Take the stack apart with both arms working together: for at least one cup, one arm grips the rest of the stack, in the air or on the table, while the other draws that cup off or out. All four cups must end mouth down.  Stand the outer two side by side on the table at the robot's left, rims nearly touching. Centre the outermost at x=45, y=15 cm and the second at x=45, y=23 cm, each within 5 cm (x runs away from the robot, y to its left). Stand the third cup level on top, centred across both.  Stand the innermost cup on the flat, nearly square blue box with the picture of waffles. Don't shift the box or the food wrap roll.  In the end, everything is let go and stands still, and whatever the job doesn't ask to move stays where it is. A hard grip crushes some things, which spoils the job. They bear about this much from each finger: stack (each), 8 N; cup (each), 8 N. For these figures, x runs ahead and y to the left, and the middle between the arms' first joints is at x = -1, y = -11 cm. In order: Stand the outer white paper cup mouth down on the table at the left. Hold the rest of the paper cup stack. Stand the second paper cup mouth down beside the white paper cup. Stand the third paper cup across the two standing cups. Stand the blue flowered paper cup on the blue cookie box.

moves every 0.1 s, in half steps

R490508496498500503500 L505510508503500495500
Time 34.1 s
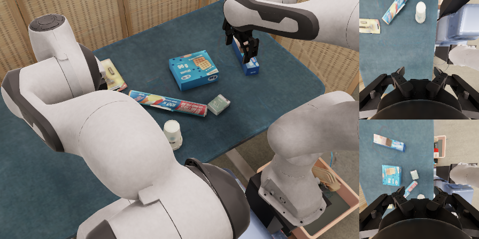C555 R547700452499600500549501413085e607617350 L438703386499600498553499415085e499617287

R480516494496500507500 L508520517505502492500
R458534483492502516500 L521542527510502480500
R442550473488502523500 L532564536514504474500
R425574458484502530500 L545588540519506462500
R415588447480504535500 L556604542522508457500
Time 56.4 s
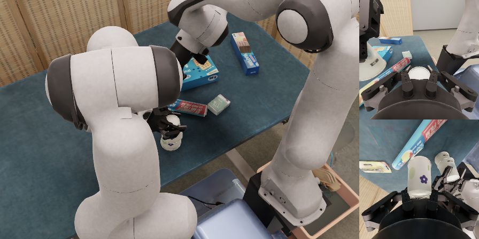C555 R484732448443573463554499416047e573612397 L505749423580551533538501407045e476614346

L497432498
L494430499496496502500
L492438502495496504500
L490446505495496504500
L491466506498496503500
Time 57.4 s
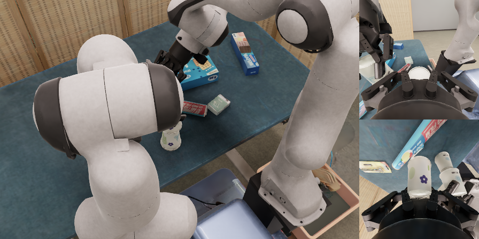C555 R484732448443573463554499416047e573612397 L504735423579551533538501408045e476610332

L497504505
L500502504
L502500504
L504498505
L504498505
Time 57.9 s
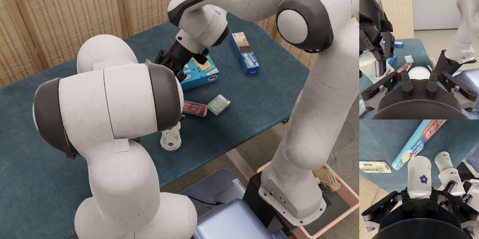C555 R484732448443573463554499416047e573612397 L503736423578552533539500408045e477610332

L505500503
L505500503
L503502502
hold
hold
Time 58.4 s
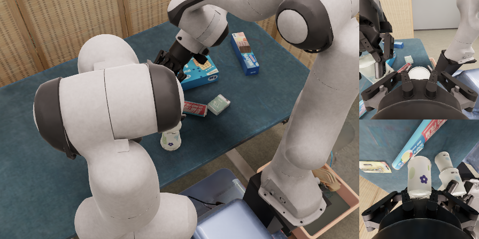C555 R484732448443573463554499416047e573612397 L504735424578553533539500408045e477610331

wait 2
L487502499
L474502496500498500500
L449502491
L425500488501494498500
L395500483501492498500
L378500480501492494500
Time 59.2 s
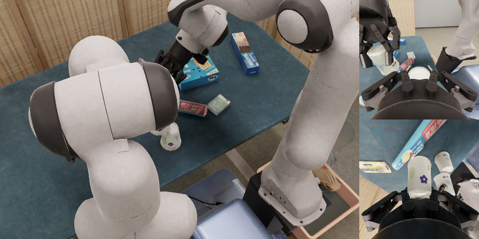C555 R484733448443573463554499416047e573612397 L493737422576555535541500409045e475610331

R490500496 L365504474501492494500
R484500492 L358512474503492492500
R474502486 L356524473503494495500
R461502483 L358534474503496495500
R450506478 L359540473505496496500
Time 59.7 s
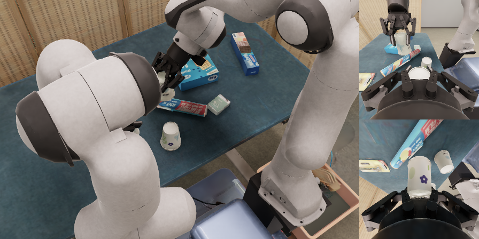C555 R482733446443573462555499416047e572612396 L467738417574555540548499412045e468612334

R439508476 L359544473505496496500
R428514471 L359546473506498494500
R422518470 L357546472506498494500
R419522468 L357546472506498494500
R417524467 L355548471505498496500
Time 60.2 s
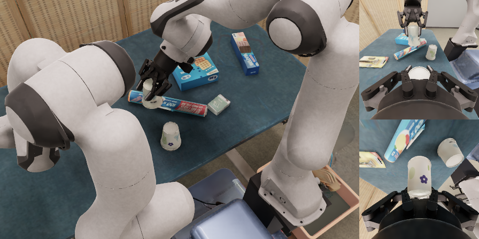C555 R471735439443573462555499416047e566613396 L440745412571554544553499415045e459617345

R417526467 L355548471505500496500
R418526470 L355548471507500497500
R418526470 L363548473507502497500
R418526470 L371550473508504495500
R418526470 L402554476506506494500
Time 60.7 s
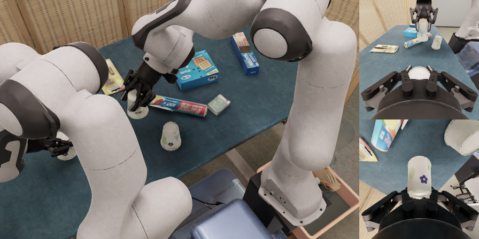C555 R459740432444573462555499417047e557616395 L415752408569555547557499418045e446626354

R416526468 L429558481506508494500
R416526468 L462554486507508497500
R415526470 L485548490508508495500
R415526470 L497534493508506495500
R415526470 L500522496509506496500
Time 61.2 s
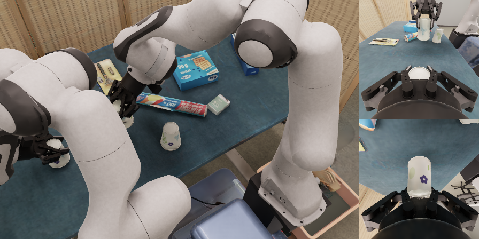C555 R446745424444573462555499417047e548621394 L409761406571555544555497416045e439634359

R414526467 L499512494511504497500
R414526467 L499504494511502497500
R414526467 L497502493511502497540
R413526469 L497500493511502497540
R413526469 L497500493511502497537
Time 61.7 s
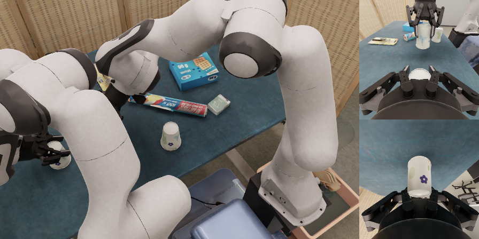C555 R434749417444573462555498417047e540626393 L409761406571555544554497416061e439635360

R411528468 L499500494509500496528
R413528469 L494496491509500496520
R414528467e449544499 L489494488507500497512
R421526472e453544499 L477484483
R428526476 L472476477
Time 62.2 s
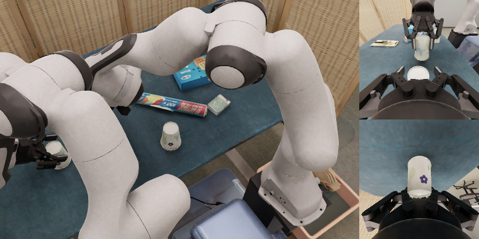C555 R421754409444574462555499417047e532632392 L407760404572552546554500416085e437635359

R439526485 L466458472
R448526493 L460442466
R455524496 L465432476
R460524496 L472426487
R464520497 L488442497
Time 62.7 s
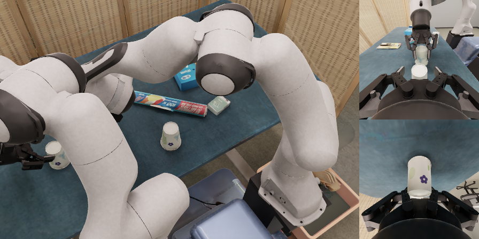C555 R416759407444574462555498417047e527637392 L399752400572552547554502416085e436634355

R469518497 L498460499
R473514497 L506478499494500499500
R476514497 L509488496492498497500
R481508497 L509490496492498497500
R481504500 L509490496492498497500
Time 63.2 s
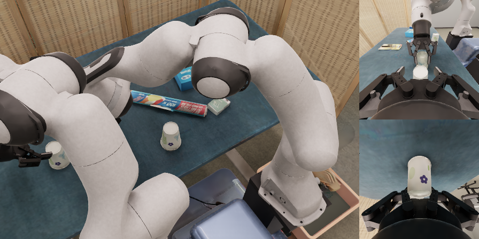C555 R414762406444574462554498416047e525640392 L399750400572552547554502416085e436632354

R483500501 L509490496
R483496501 L508490498
R485496502 L507492500
R485496502 L506496499
R487498501 L504500498
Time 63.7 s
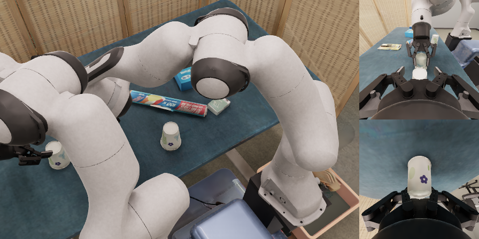C555 R413762406443573462553498415047e525640392 L400748400572552546554499416085e437631353

R491500499 L502502497
R496502500 L499504497
L498504499
hold
L497502501
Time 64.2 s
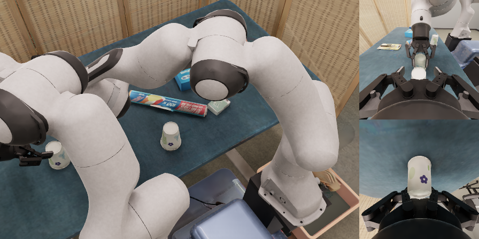C555 R412762406443573463554499416047e524641391 L400748400572552546554499416085e438631353

L497502501
L497502501
L497502501
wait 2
R486500500
R473504502
R475506503
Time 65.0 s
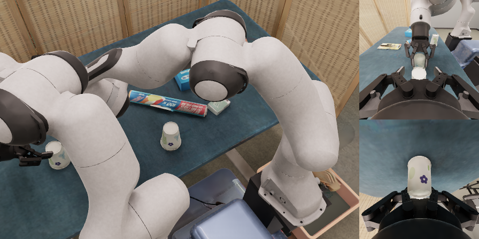C555 R410762406442573463554501416047e524641391 L400748400572553546554499416085e438631353

R483510501
R491510499499500497538
R496508500499500497538
R498504499499500497534
R500502500499500497525
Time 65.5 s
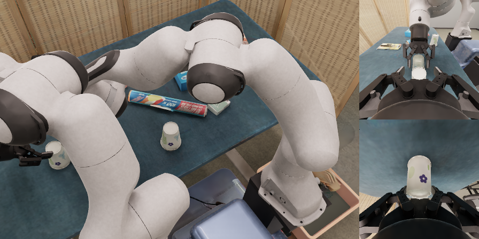C555 R409763406442573463554501416074e523643391 L400748400572553546554499416085e438631353

R504494498499500497516
R508488498499500497507
R514470500
R522454499
R530428505
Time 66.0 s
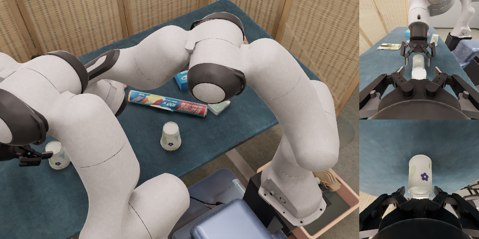C555 R408761407442573464554501416085e524642391 L400748400572553546554500416085e438631353

R542410508
R576414515 L512500503
R608424520 L525500506
R643450521493498496500 L550502510
R666470522493496496500 L573500515
